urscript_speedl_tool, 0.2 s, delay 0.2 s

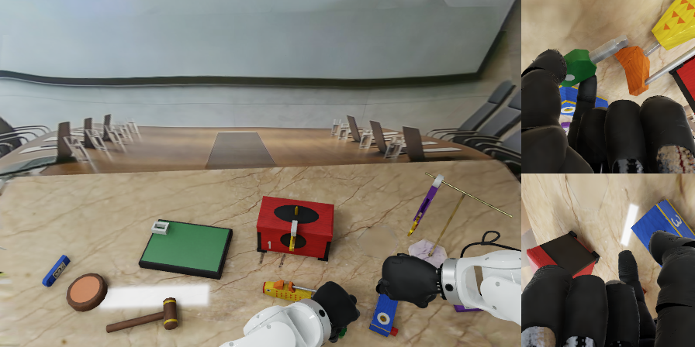R 286 731 380, 8 99 15, 89 0 -46, 25, tips 7 -129 187, 10 -163 188, -3 -130 114, 11 -124 105, 25 -126 96. L 152 766 297, 22 96 -15, 53 1 85, 22, tips -12 138 201, -13 161 187, -25 138 99, -4 131 97, 12 130 94. Camera 810, -1 71 70, 100 2 0

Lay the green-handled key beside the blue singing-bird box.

speedl(in_tool([0.000, 0.000, 0.000, 0.00, 0.00, 0.00]), a=5) # right
rq_move(181) # right
set_thumb([0.000, 0.000, 0.000]) # right
set_index([0.000, 0.000, 0.000]) # right
set_middle([0.000, 0.000, 0.000]) # right
set_ring([0.000, 0.000, 0.000]) # right
set_little([0.000, 0.000, 0.000]) # right
speedl(in_tool([0.006, 0.003, 0.030, 0.00, 0.00, 0.00]), a=5) # left
rq_move(255) # left
set_thumb([0.000, 0.000, 0.000]) # left
set_index([0.000, 0.000, 0.000]) # left
set_middle([0.000, 0.000, 0.000]) # left
set_ring([0.000, 0.000, 0.000]) # left
set_little([0.000, 0.000, 0.000]) # left
